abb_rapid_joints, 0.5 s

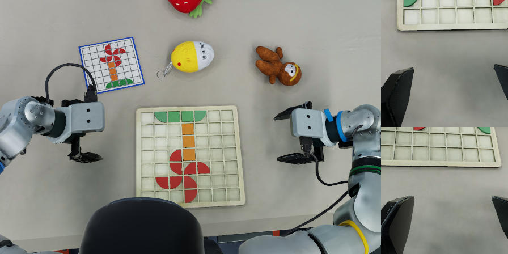R joints -41 -71 38 42 36 -26 90, 250 -269 65, 14 68 -72, 99 -9 11, 81. L joints -57 75 -55 -6 -32 22 -57, 286 91 66, 2 -57 -82, -100 3 -5, 81. Camera 1 1 850, 34 -11 -93, -11 -99 7
T_ROB_R: MoveAbsJ [-41.4,-71.2,37.7,42.2,35.6,-25.9,90.1], vmax, fine, tool0;
T_ROB_R: g_MoveTo 81.3;
T_ROB_L: MoveAbsJ [-57.3,74.9,-55.4,-5.7,-32.3,22.1,-56.8], vmax, fine, tool0;
T_ROB_L: g_MoveTo 81.4;

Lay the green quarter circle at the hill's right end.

Stop;
